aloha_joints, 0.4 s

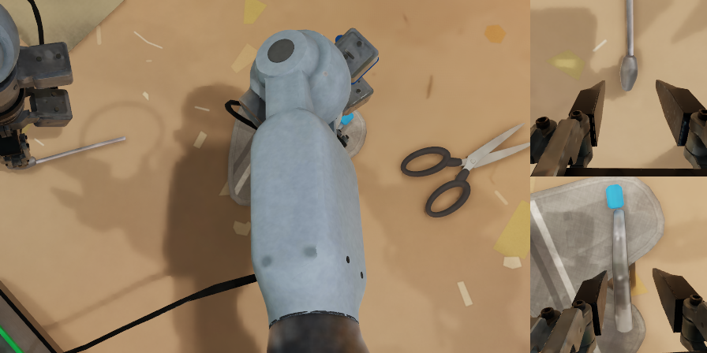R joints -31 79 -30 64 97 -35 62, 469 -28 51, 17 -1 -99, -6 -100 0, 39. L joints -2 -44 106 -103 -112 26 -38, 177 254 60, -14 9 -99, -51 -86 0, 42. Camera 194 -197 960, 20 20 -96, 70 -71 0
[-0.042, -0.765, 1.845, -1.794, -1.953, 0.458, -0.655, 0.41, -0.547, 1.385, -0.523, 1.115, 1.692, -0.617, 1.085, 0.39]

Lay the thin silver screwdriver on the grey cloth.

[-0.072, -0.787, 1.888, -1.796, -1.972, 0.431, -0.644, 0.41, -0.488, 1.226, -0.581, 1.283, 1.863, -0.611, 1.146, 1.00]
